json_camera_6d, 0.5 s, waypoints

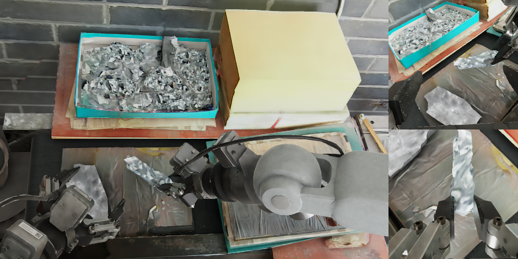R -56 104 890, -61 12 78, 53 -67 52, 21. L -152 91 759, 31 -39 87, 82 57 -4, 86. Camera 866, 15 -51 -84
{"right": {"position": [-0.056, 0.104, 0.890], "rotation": [-0.587, -0.735, -0.339, 0.535, -0.667, 0.519], "gripper": 0.021}, "left": {"position": [-0.152, 0.091, 0.759], "rotation": [0.478, -0.725, -0.495, 0.822, 0.568, -0.038], "gripper": 0.086}}

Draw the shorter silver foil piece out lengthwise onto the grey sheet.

{"right": {"position": [-0.055, 0.078, 0.908], "rotation": [-0.702, -0.523, -0.483, 0.234, -0.810, 0.537], "gripper": 0.000}, "left": {"position": [-0.159, 0.069, 0.801], "rotation": [0.673, -0.621, -0.403, 0.596, 0.777, -0.202], "gripper": 0.074}}
